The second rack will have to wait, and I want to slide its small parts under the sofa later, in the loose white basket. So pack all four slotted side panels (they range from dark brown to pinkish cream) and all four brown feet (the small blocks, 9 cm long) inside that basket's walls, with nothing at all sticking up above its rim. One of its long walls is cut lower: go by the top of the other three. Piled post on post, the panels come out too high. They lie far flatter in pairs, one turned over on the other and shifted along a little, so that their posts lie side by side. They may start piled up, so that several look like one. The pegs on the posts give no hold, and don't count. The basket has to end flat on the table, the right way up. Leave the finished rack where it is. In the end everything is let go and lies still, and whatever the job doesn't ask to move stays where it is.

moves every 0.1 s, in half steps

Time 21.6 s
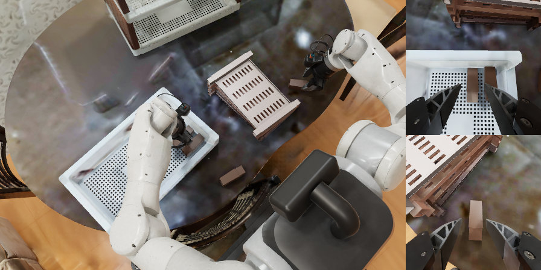C568 R588789416466594506517500599047e635713340 L478784365524594524572500430047e461712272

hold
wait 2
L505502497503502500500e498504493
L517504486503504500500e495508482
L539512468504510498500e491516465
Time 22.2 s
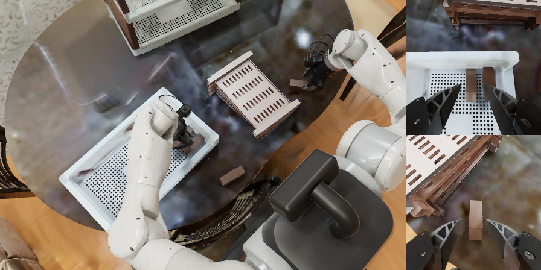C568 R588789416466594506517500599047e635713340 L480783364524594526570501429047e460713269

L560516449505514497500e488520450
L577516429505516494500e486522437
L592510416507518492500e486522427
L601504405506520490500e489520424
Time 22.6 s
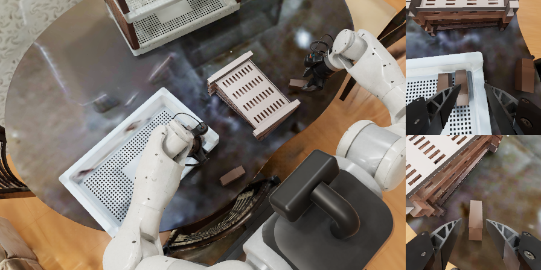C568 R588789416466594506517500599047e635713340 L495785351531591527562502422047e457716258

L606498399505520488500e491516426
L600492401505516488500e494510431
L590486412505514488500e496506438
L572486427502512491500e498504453
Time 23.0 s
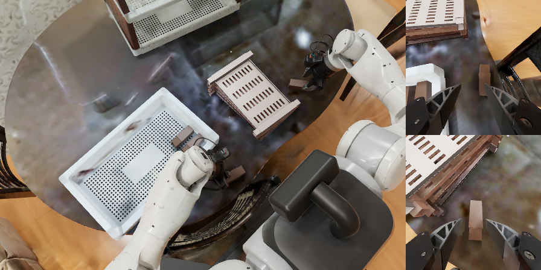C568 R588789416466594506517500599047e635713340 L513782333540587527554501416047e456718245

L546492453500508494500e500502473
L521498479e501502487
L505502494
hold
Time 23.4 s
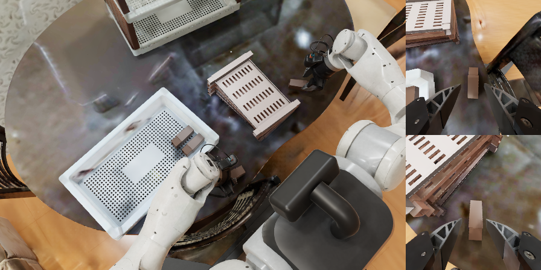C568 R588789416466594506517500599047e635713340 L517781329543587526552500414047e456718242

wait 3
L501514498
L500524500
L500532500
L500534500
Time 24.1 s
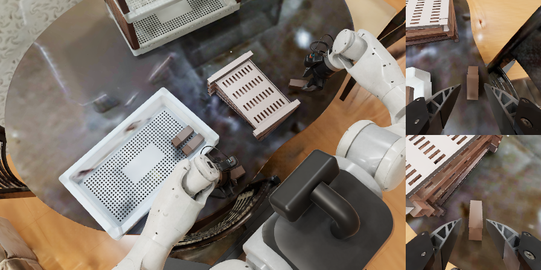C568 R588789416466594506517500599047e635713340 L518785329543587526551500414047e456719242

L502534501500502500500
L502532501
L503530503
L506532502
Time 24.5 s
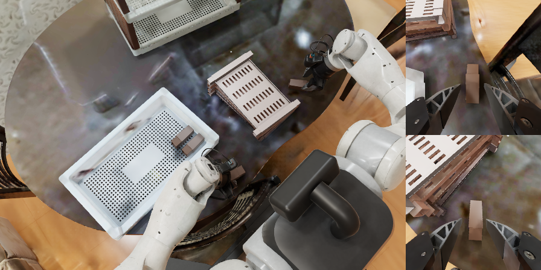C568 R588789416466594506517500599047e635713340 L518790329543587526551500414047e458721243

L509532505
L512530505
L509522505
L506518502
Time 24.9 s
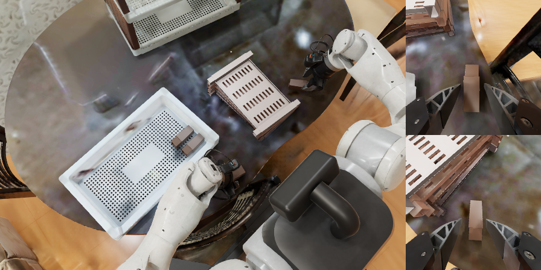C568 R588789416466594506517500599047e635713340 L520795330543587526551500414047e460723244

L502512504500500500460
L502508501500500500460
L499504502500500500466
L498504499500500500471
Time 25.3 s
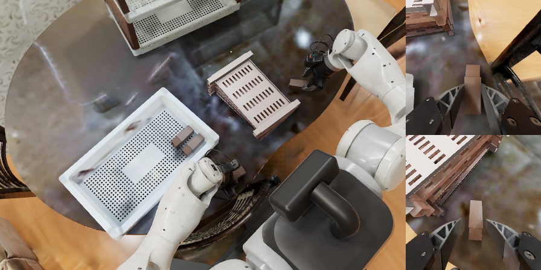C568 R588789416466594506517500599047e635713340 L521795330543586526550500414029e460723244

L498492499500500500471
L498482499500500500471
L499472502
L499466504
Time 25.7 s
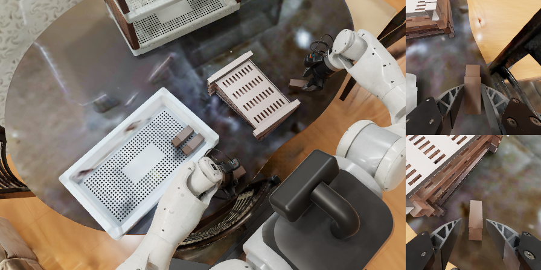C568 R588789416466594506517500599047e635713340 L521792330543587525551500414029e459722244

L499466504
L500466503
L499466504
L499466504e485482508
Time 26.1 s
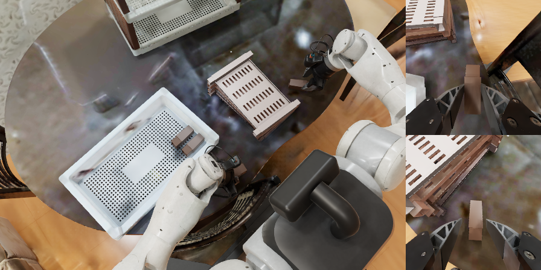C568 R588789416466594506517500599047e635713340 L521787330543587525550500414029e458721244

L499466504e485482508
L496468502
L500480500
L499490502
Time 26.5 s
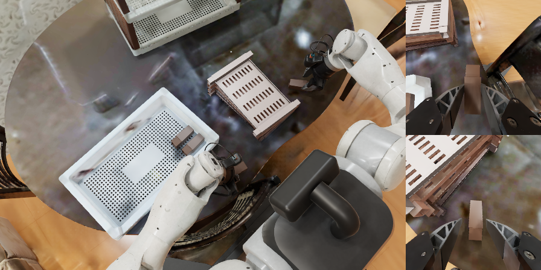C568 R588789416466594506517500599047e635713340 L521782330543586525550500414029e456718245

hold
hold
L500496503
L500496503
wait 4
L495498512e502502504
L476494543507496504490e505504515
L444488586515492507490e510508525
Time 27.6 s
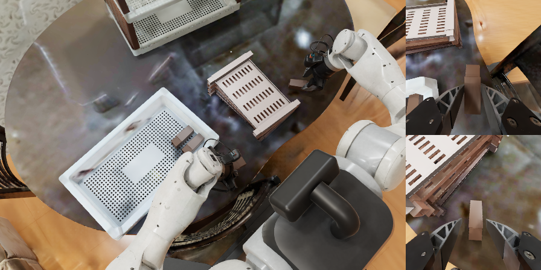C568 R588789416466594506517500599047e635713340 L518780336542586529551504414029e457719248

L416480618519488509490e517512536
L395470636521484510490e524516545
L376468636518482510490e529518552
L367472625515480507490e534518556
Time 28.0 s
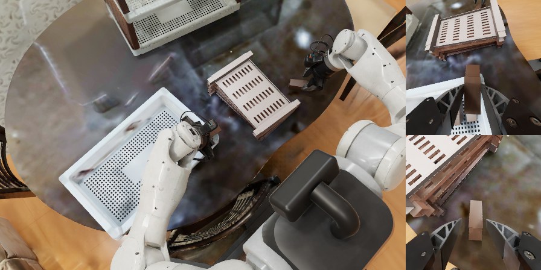C568 R588789416466594506517500599047e635713340 L496773363532584545557520421029e462722257

L363482606509478505490e538516557
L372500577500478500490e542514558
L391520546492480493490e545512555
L416540517486482488490e545510549
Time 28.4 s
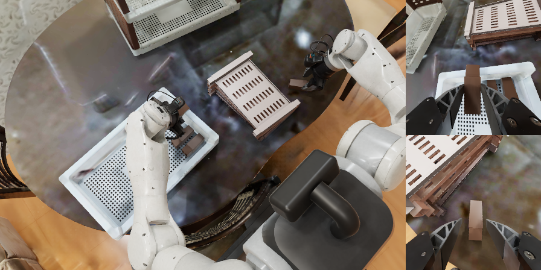C568 R588789416466594506517500599047e635713340 L472773377525584548567521429029e470724268

L446558495482486484490e543508545
L476564482480492483490e541506538
L500564473480496483490e535504530
L511554472483498483490e526502522
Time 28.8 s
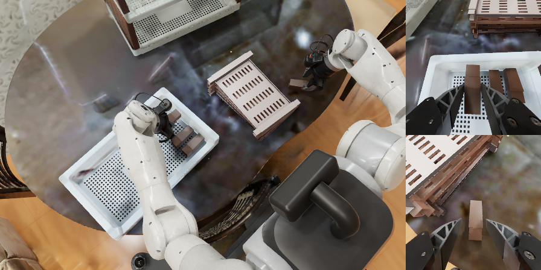C568 R588789416466594506517500599047e635713340 L468783374532586539571505430029e477725276

L510538479489498488490e515502513
L506520490494498495490e507502504
L505510494
L502508494
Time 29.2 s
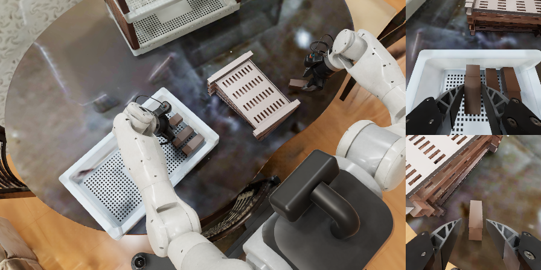C568 R588789416466594506517500599047e635713340 L469786373535586537572501431029e478725277

L500508494
L500508494
L500508494
L501508496
L500506497
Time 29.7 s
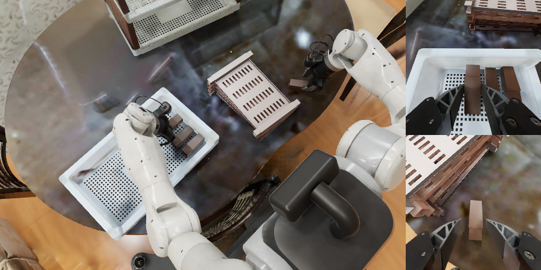C568 R588789416466594506517500599047e635713340 L469786372535587536572500431029e478725277

L500504497
hold
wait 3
R497510500500504500500 L500508503
R493520502500508500500 L502518504
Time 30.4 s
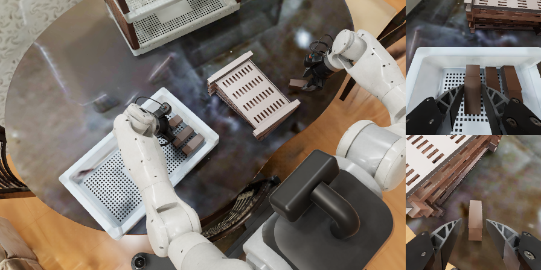C568 R588790416467594506518500598047e635713340 L469788372534587536572500431029e479725277

R490528502 L505524504
R489528501 L505522504
R490520502 L505516504
R492514503 L502512504
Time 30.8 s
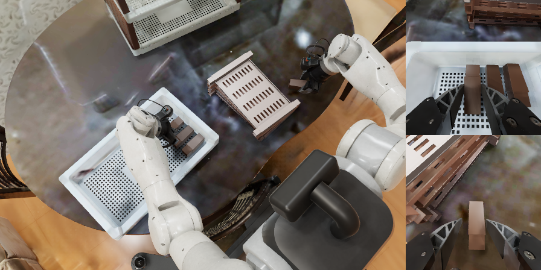C568 R587795417467594507520500598047e633715340 L469792373534587536572500431029e480724278

R495508503502500501460 L502510504
R497504500500500500460 L502508504
R498500499500500500466 L503508505
R498500499500500500470 L505510507e493492505
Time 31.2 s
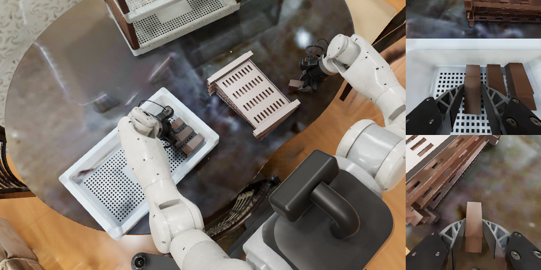C568 R586796417467594507520500598030e632716341 L470794373534587536572500431029e480724279

R498490499500500500470 L503506505501500498514e490492502
R500478500500500500470 L494504500499500502508
R500472500 L493502499499500502506
R500470500 L497498500
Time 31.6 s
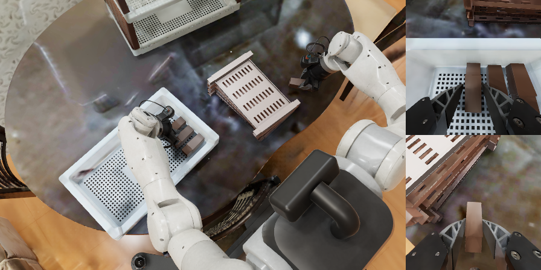C568 R586792417467594507520500598030e634714340 L470795374535587536572500430037e479723280

R501472498 L499492502
R501470498 L499486502
R501472498 L499482502
R500472500 L499484502
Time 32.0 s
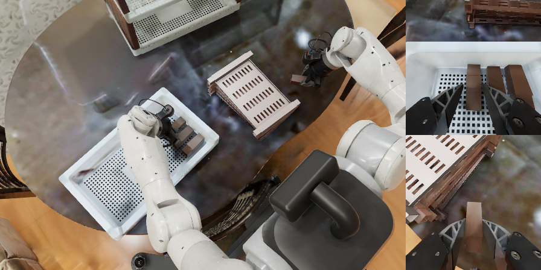C568 R586786417467594507520500598030e635713340 L470793374535587536572500430037e478723279

R500482500 L500490500
R500484500 L500492500
R500482500 L500490500
R500480500 L500490500
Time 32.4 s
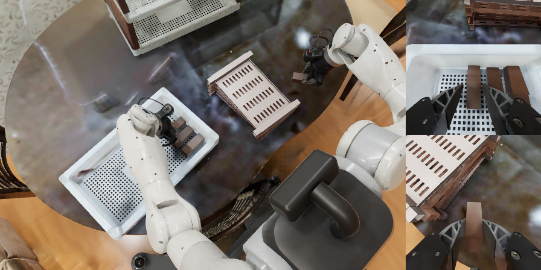C568 R586782417467594507520500598030e636711340 L470791374535587536572500430037e478723279

R500478500 L500488500
R498474499 L500486500
R500470500 L502484501500500500507
R500470500e513476503 L502484501500500500507e487496491
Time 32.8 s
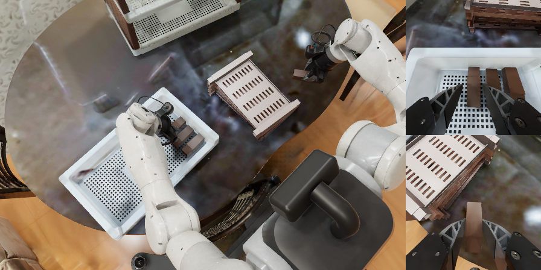C568 R586777417466594507520500598030e637709340 L471789374535587536572499430041e477723278

R500470500e513474506 L500484500e484496491
R503472500 L494482500
R501484498 L497484503
R501494498 L499490504
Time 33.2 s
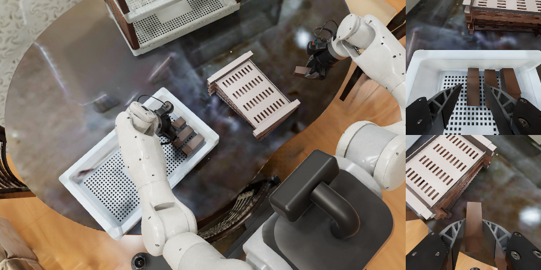C568 R586773417467594507520500598030e639706341 L470787373535587535572500430043e476723277

L499494502
L500496503
L500496503
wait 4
L495500496501496498500e499506492
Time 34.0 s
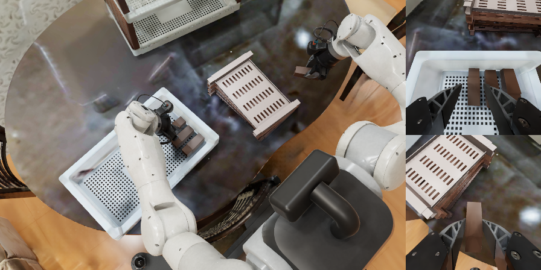C568 R586773417467594507520500598030e639706341 L470786374535587536572500431043e475723276

L479504479501488493500e497514476
L453512451499476486500e491526452
L425516422497464482500e489536427
L401516395497454482500e491542407
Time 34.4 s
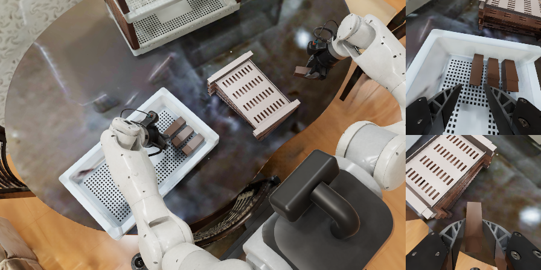C568 R586773417467594507520500598030e639706341 L459787363535583542584492446043e474728266

L377512367497446482500e494542388
L361502337496442486500e496536374
L350488313495440493500e499524364
L351470296494440500500e503512359
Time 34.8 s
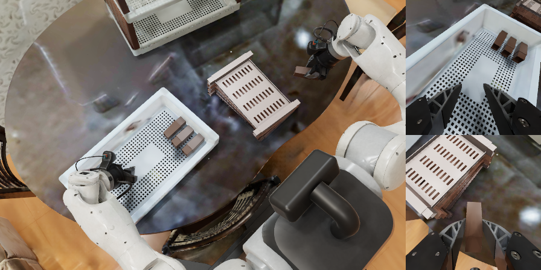C568 R586773417467594507520500598030e639706341 L431786330523582552597483484043e473733242

L361452291492444506500e506498365
L377432297492452512500e507486373
L398416318494460516500e506476386
L421412344493468518500e506470402
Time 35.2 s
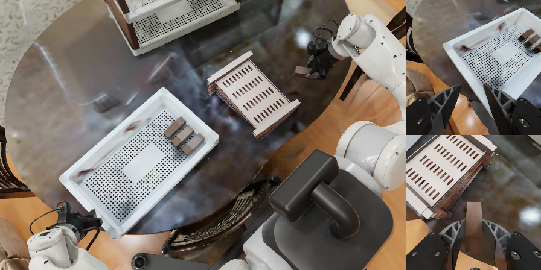C568 R586773417467594507520500598030e639706341 L407771292499585552598491517043e473731219

L443418376493476518500e505468422
L461432413493484515500e503474442
L481458449495490509500e500482466
L493482478499496504500e502492486
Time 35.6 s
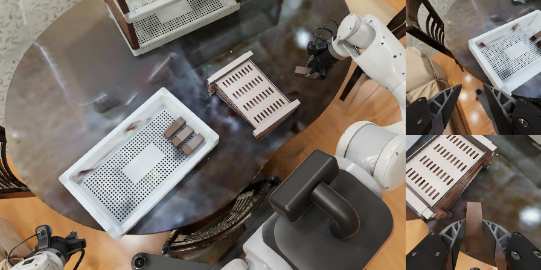C568 R586773417467594507520500598030e639706341 L401760278487586549596499527043e474726209

L500498494
hold
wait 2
R491500498e497502503
R468500494496498505490e491508508
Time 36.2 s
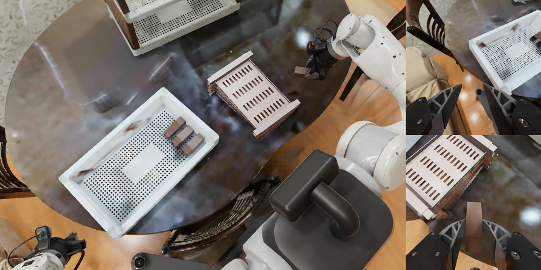C568 R585773416466594506519501598030e638706342 L401760277486586549596500528043e474726208

R437496490494494510490e480514517
R410488488493492515490e472520526
R387476484491490516490e463520534
R370466479491486516490e456520541
